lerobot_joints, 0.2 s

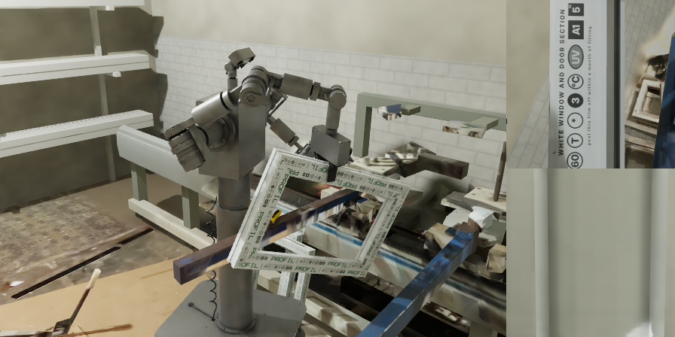R joints 31 91 112 46 -13 80 -34, 441 -193 1293, -8 8 -99, 76 -65 -11, 52. L joints 42 82 -18 -84 20 4 0, 470 -29 1254, 44 -90 4, -32 -20 -92, 81. Torso joints 141. Base. Camera 755 -1623 1840, -35 87 -34, 93 37 0
{"right_j1.pos": 30.7, "right_j2.pos": 90.9, "right_j3.pos": 112.1, "right_j4.pos": 46.5, "right_j5.pos": -13.2, "right_j6.pos": 79.8, "right_j7.pos": -33.7, "right_grip.pos": 64, "left_j1.pos": 42.0, "left_j2.pos": 81.5, "left_j3.pos": -17.8, "left_j4.pos": -84.3, "left_j5.pos": 20.4, "left_j6.pos": 3.9, "left_j7.pos": -0.1, "left_grip.pos": 99, "t1.pos": 141.3, "forward.pos": 0.0, "left.pos": 0.0, "turn_left.pos": 0.0}

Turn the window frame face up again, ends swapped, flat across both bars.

{"right_j1.pos": 30.7, "right_j2.pos": 90.9, "right_j3.pos": 112.1, "right_j4.pos": 46.5, "right_j5.pos": -13.2, "right_j6.pos": 79.8, "right_j7.pos": -33.7, "right_grip.pos": 15, "left_j1.pos": 42.0, "left_j2.pos": 83.7, "left_j3.pos": -18.8, "left_j4.pos": -80.9, "left_j5.pos": 20.4, "left_j6.pos": 1.6, "left_j7.pos": 0.8, "left_grip.pos": 100, "t1.pos": 141.3, "forward.pos": 0.0, "left.pos": 0.0, "turn_left.pos": 0.0}
